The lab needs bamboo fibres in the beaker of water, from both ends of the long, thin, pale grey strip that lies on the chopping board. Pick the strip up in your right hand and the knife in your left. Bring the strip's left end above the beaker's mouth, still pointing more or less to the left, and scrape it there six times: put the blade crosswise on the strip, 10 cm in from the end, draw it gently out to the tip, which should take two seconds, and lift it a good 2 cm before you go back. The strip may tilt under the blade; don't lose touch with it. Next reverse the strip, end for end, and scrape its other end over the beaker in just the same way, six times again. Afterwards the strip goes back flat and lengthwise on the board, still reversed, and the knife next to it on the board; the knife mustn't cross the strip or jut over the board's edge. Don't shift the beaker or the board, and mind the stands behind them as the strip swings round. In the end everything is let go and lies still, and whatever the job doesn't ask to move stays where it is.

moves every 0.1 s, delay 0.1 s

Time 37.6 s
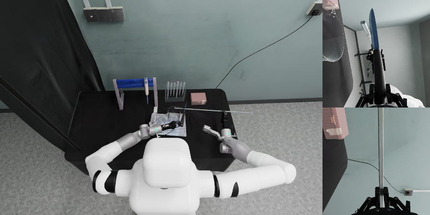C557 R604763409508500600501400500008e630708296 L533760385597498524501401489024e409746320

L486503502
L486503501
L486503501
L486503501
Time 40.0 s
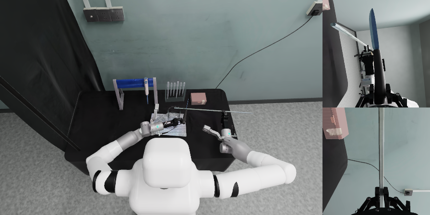C557 R604763409508500600501400500008e630708296 L538751385597499524502401489024e410747320

L510518500
L504521501
L503519500
L500515500
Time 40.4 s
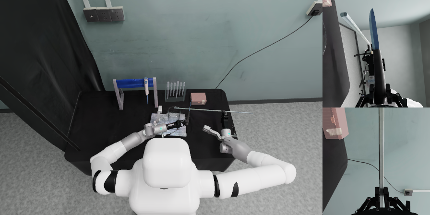C557 R604763409508500600501400500008e630708296 L541757385597499524501401489024e415749320

L499511499
L493506499
L489503500
L486503501
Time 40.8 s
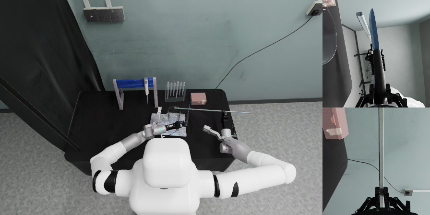C557 R604763409508500600501400500008e630708296 L540760385597498524501401489024e414749320

L486503501
L486503501
L486503501
L486503501
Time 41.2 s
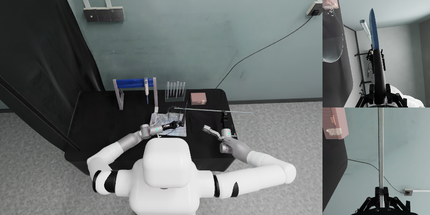C557 R604763409508500600501400500008e630708296 L534760385597498524501401489024e410748318

L486503501
L486503501
L486503501
L486503501
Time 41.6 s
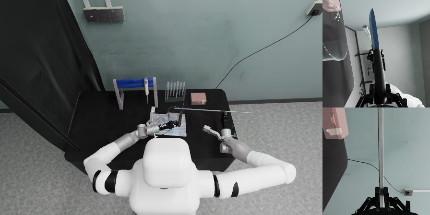C557 R604763409508500600501400500008e630708296 L529761386597498524501401489024e407747317

L486503501
L486503501e495500494
L486503501e495500494
L486503502
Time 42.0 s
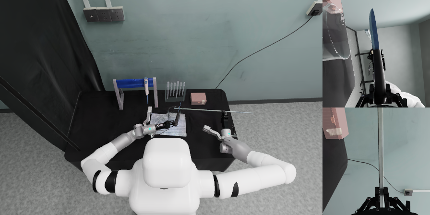C557 R604763409508500600501400500008e630708296 L524761386597498524501401489024e404746316

L486503501
L486503501
L486503501
L486496501
